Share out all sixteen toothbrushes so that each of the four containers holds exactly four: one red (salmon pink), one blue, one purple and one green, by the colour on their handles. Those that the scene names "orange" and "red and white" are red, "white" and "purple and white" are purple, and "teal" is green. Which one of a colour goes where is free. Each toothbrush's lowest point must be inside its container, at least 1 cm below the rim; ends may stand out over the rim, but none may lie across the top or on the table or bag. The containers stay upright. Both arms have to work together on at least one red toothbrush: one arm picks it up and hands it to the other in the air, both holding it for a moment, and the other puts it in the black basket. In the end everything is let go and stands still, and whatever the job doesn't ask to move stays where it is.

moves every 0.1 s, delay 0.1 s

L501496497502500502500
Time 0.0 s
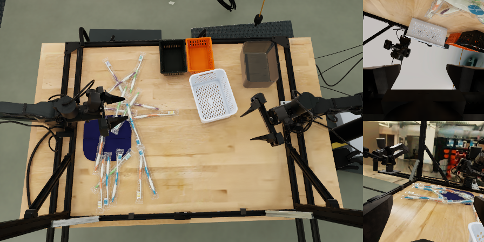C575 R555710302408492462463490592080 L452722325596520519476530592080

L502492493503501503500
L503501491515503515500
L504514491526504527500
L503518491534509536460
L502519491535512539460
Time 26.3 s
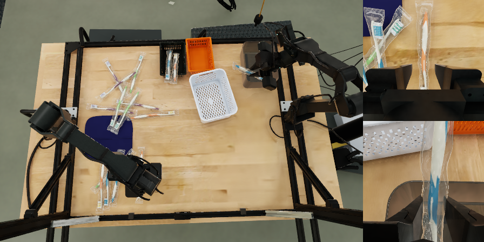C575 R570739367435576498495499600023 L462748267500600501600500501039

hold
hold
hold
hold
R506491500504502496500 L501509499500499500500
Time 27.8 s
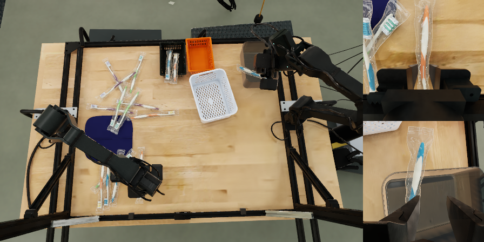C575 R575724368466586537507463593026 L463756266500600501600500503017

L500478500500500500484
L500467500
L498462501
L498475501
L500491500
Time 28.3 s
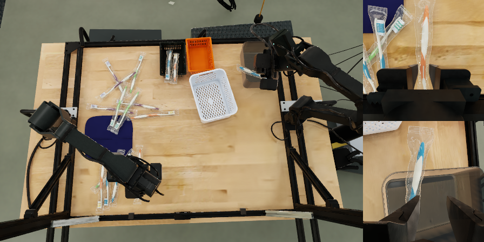C575 R575724368466586537507463593026 L463743266500600501600500503017

hold
hold
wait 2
L511492509499499499490
L523484519498497498490
L539477531495495495490
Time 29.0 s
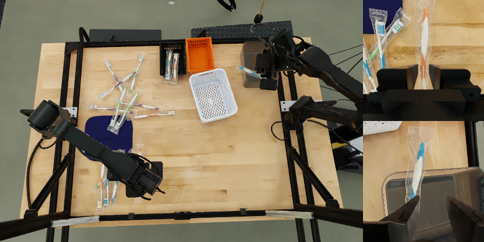C575 R575724368465586537507463593026 L465741269500600500600500504017

L547474537492493493490
L552473540490490491490
L552473540489489490490
L552474539487489490490
L552473539486489490490
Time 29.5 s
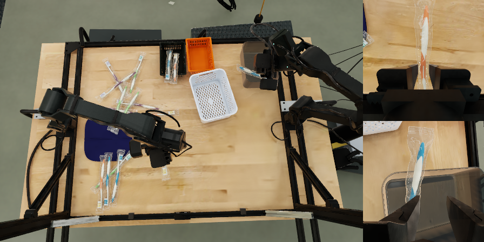C575 R575724368465586537507463593026 L491727291517597485596487523017

L552472539485488490490
L551473539485488491490
L552473539483489487490
L552473539483489483490
L550484537484489482490
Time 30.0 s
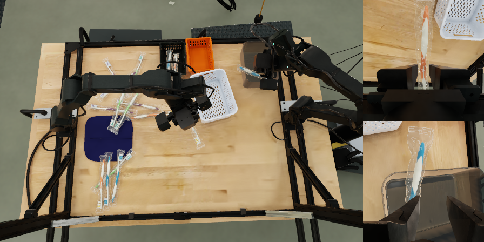C575 R575724368465586537507463593026 L514715310539586468587478545017

L547495534486491483490
L535521525488494493490
L525540519489496501490
L513546509491498506490
L506543503493500507490
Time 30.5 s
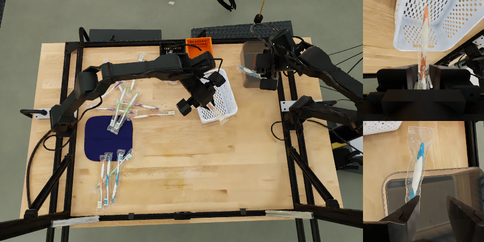C575 R575724368465586537507463593026 L531724325556571457576477561018

L502530500496501506490
L501518499498501504490
L500508500500500502514
L500503499500500500510
L500501500500500500507
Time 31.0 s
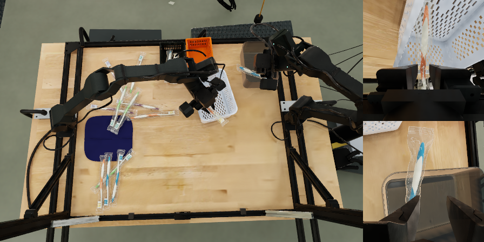C575 R575724368466586537507463593026 L532735325551573453577486562023

hold
hold
hold
hold
L491490505501501500500
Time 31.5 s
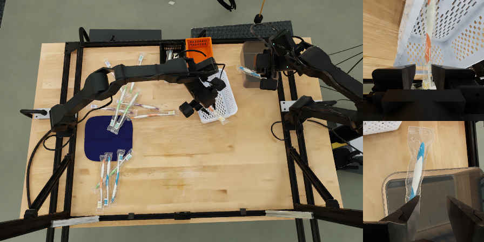C575 R575724368466586537507463593026 L532735325551573453577486562026

L482482511502501501500
L466482503505504502506
L454487492507506502506
L447499476510508503500
L445506468511509504500
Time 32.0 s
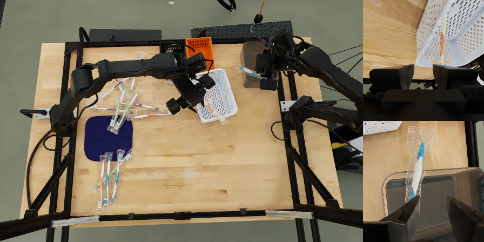C575 R575724368465586537507463593026 L515728323545578457582483555032

L444511461512511505500
L445511461512512505500
L446512460512513505500
L447512461512514505500
L446513461512514506500
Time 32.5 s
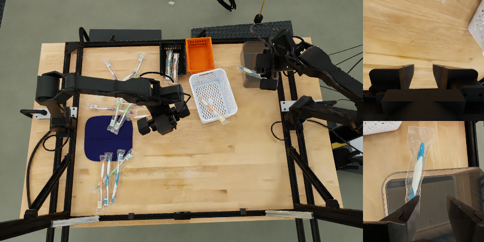C575 R575724368465586537507463593026 L491733303530588464592483535032

L445512461512514507500
L446512461511514507500
L446512460509514507500
L446511460508514507500
L445511461508513507500
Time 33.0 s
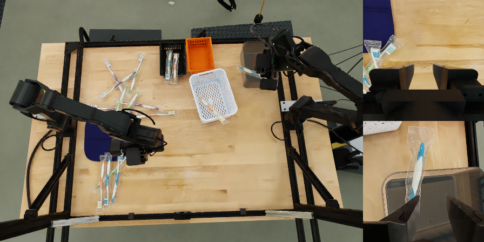C575 R575724368465586537507463593026 L465738282511596476599491507032

L447512462506511506500
L448515462505510506500
L463516472503507504500
L477517481502503502500
L492509492
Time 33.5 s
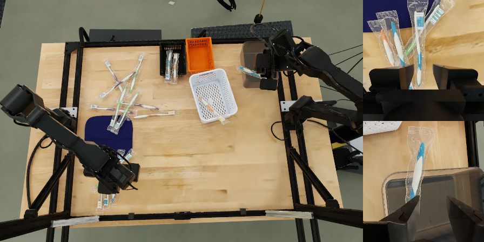C575 R575724368465586537507463593026 L442746263498599483599500490032

L496503497
hold
hold
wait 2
L500509498500501500500
L499518497
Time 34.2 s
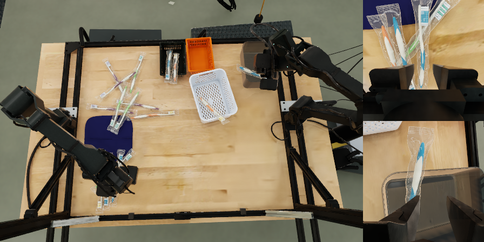C575 R575724368465586537507463593026 L441747262498599484600500490032

L499520497
L499516497
L499510498
L500506499
L500504500500501500468
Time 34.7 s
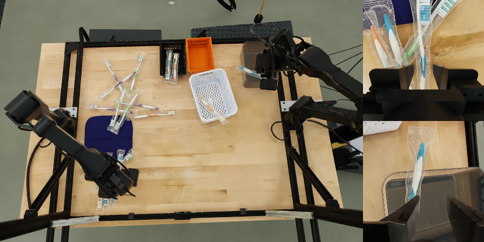C575 R575724368465586537507463593026 L441754261498599484599500489032

L500502500500501500468
L499501500500500501481
L499501500500500500483
L500490501500500500483
L499479501500500500483
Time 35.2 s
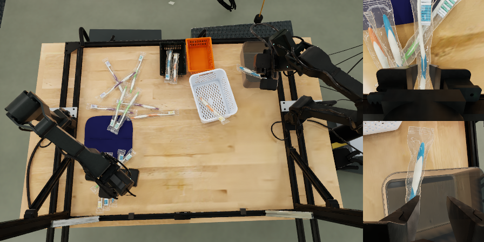C575 R575724368465586537507463593026 L441754261498599483599500489018

L500466499
L500461500
L500475500
L499492500
hold
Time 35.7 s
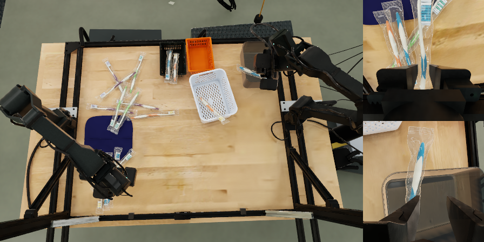C575 R575724368465586537507463593026 L441741261498599483599500489018

hold
hold
L503489505
L506479511
L518476528502494500490
L526479544503489500490
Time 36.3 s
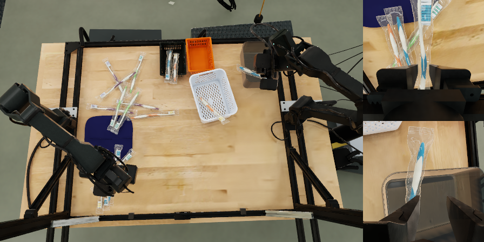C575 R575724368465586537507463593026 L443736264498599484599500490018

L533484554505479499490
L534489557507471499490
L534491557508464499490
L534491557508461498490
L535491558508458496490
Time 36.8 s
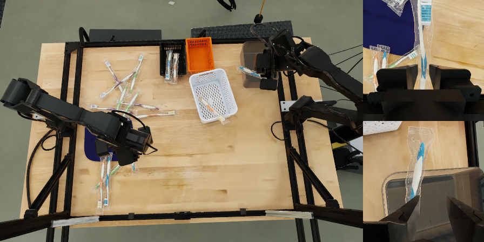C575 R575724368465586537507463593026 L457729292504600495594498534018

L535491558508456494490
L535491558507454491490
L535490559506453489490
L535490559504452486490
L535491558504452484490
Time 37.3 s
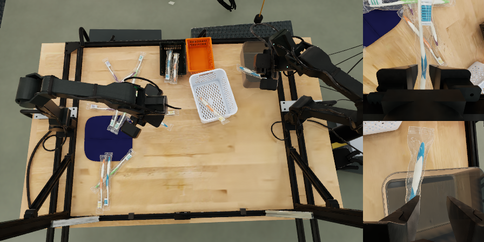C575 R575724368465586537507463593026 L473725323513598515541480589018

L535490558502451482490
L535489558501452480490
R486496494 L535489559500454478490
R472492488499500500500 L535489558500456476490
R456487481497499499506 L535489557499458475490
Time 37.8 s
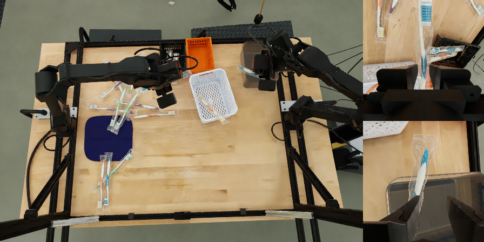C575 R570722366465586537506463593026 L490720356525589539448478583018

R447484477496498499506 L535489558498460474490
R442481475496497499500 L535491557497464473490
R442483475495498498500 L535492559497466472490
R440490475495497498500 L535503556496470474490
R439496475495497498500 L534513554496473475490
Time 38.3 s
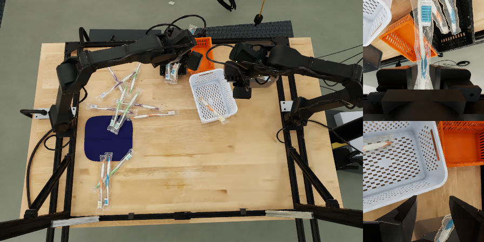C575 R542715352467590528500470596031 L505718385533576556407514535018

R440506475494497498500 L529531547496478479490
R441513475494497498500 L525542540497482481490
R444523476494496498500 L518542527498490490490
R446529477495496498500 L512537519499496496490
R447534478495496499500 L508523511
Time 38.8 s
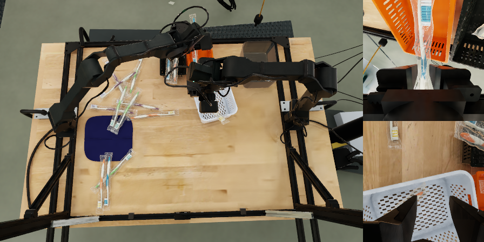C575 R516723340470593518494479598031 L514736402535570563408538509018

R447534478495497499500 L505516506
R448536478495497499500 L502508503500500500514
R449536479496497499500 L501503501500500500509
R461533486497498499500 L500501500500500500507
R472527491
